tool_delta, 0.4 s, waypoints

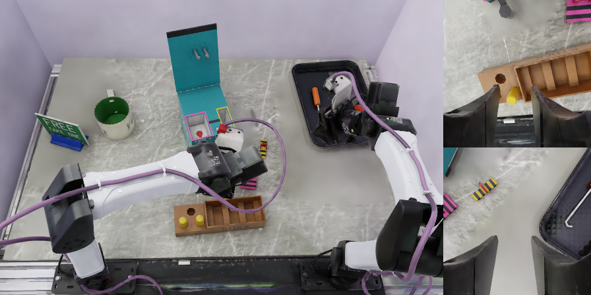R 283 793 525, -52 62 59, 75 0 66, 40. L 0 815 366, 0 85 53, 99 9 -14, 34. Camera 975, 2 87 50, 100 -3 0

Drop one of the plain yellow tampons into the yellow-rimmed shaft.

R500500500500500500499 L423483510477467524501
